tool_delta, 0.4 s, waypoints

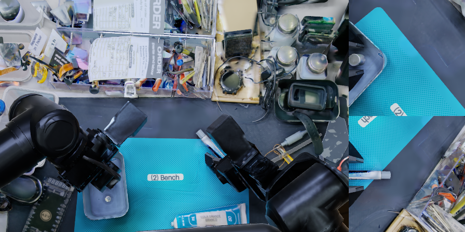R 91 1089 193, -36 84 41, 75 -1 67, 35. L -146 1093 150, 0 100 1, 76 1 -65, 32. Camera 1118, 0 97 24, 100 0 0

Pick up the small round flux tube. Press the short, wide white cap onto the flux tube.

R495501505500500500465 L500502507499499500468
